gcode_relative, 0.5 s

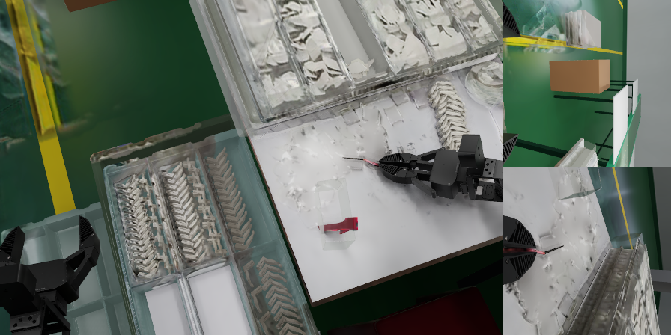R 441 -395 16, 57 71 -42, 78 -63 0, 4. L 474 223 187, 95 -15 -28, -15 -99 2, 94. Camera 136 -1 969, 38 -13 -92, -32 -95 0

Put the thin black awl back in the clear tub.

T1 G91 G1 X-7.6 Y4.0 Z33.7 A-3.8 B4.1 C1.3 S0.0
